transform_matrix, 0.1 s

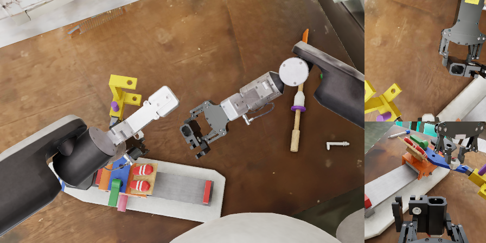R 350 -128 114, 3 88 -48, 97 8 21, 46. L 384 6 157, 23 -34 -91, -96 -23 -16, 21. Camera 154 5 979, 25 -12 -96, -44 -90 0
right matrix: -0.223 0.974 0.028 0.350 0.470 0.082 0.879 -0.128 0.854 0.209 -0.476 0.114; gripper: 0.046
left matrix: 0.152 -0.960 0.234 0.384 -0.911 -0.228 -0.345 0.006 0.384 -0.161 -0.909 0.157; gripper: 0.021

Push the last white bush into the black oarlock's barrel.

right matrix: -0.222 0.975 0.029 0.350 0.470 0.081 0.879 -0.128 0.854 0.209 -0.476 0.114; gripper: 0.001
left matrix: -0.010 -0.976 0.219 0.378 -0.927 -0.073 -0.368 -0.002 0.375 -0.206 -0.904 0.159; gripper: 0.000
